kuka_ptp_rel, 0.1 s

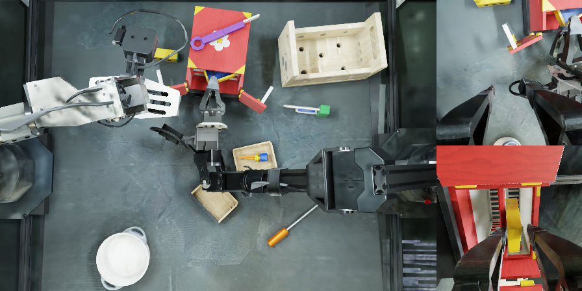R joints 2 46 0 -89 91 47, 190 1 110, 100 2 0, 0 -1 100, 21. L joints 17 -2 10 11 75 -68, 135 128 215, 20 -6 -98, -15 -99 3, 36. Camera 3 4 952, 7 -2 -100, 0 -100 2

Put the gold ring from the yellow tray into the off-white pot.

R: GRIP(20.8)
L: PTP_REL {A1 0.66, A2 0.09, A3 0.15, A4 -0.14, A5 -0.29, A6 0.29}
L: GRIP(35.9)
